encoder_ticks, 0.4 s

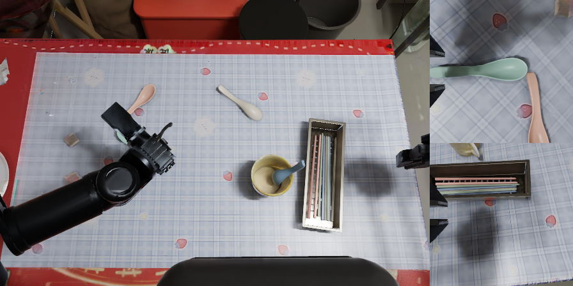R joints -14 -68 19 -88 -136 76 -52, 335 -381 189, 3 26 -97, -14 -96 -26, 15. L joints -28 44 -68 -104 120 -17 80, 375 199 61, 18 19 -97, 72 -69 0, 33. Camera 156 33 908, 29 0 -96, 1 -100 0
1892,1278,2260,1043,502,2911,1455,15,1734,2543,1276,861,3408,1859,2962,33

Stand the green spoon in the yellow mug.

1892,1278,2260,1043,502,2911,1455,16,1742,2513,1268,923,3404,1843,2928,34
